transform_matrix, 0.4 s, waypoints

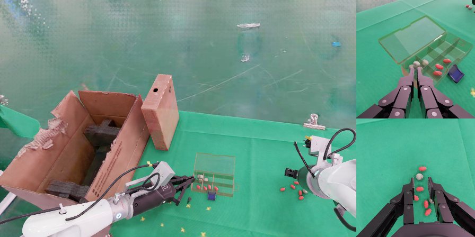R 606 -199 36, 49 -8 -87, -17 -99 0, 25. L 533 141 40, 64 -57 -52, -66 -75 0, 4. Camera 227 28 725, 62 24 -75, 22 -97 -12
right matrix: 0.853 -0.166 0.494 0.606 -0.146 -0.986 -0.080 -0.199 0.501 -0.004 -0.865 0.036; gripper: 0.025
left matrix: 0.385 -0.665 0.640 0.533 -0.343 -0.747 -0.569 0.141 0.857 0.000 -0.516 0.040; gripper: 0.004

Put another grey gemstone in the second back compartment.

right matrix: 0.853 -0.166 0.496 0.619 -0.146 -0.986 -0.078 -0.200 0.502 -0.006 -0.865 0.013
left matrix: 0.393 -0.668 0.632 0.529 -0.353 -0.744 -0.567 0.142 0.849 -0.001 -0.528 0.035; gripper: 0.003
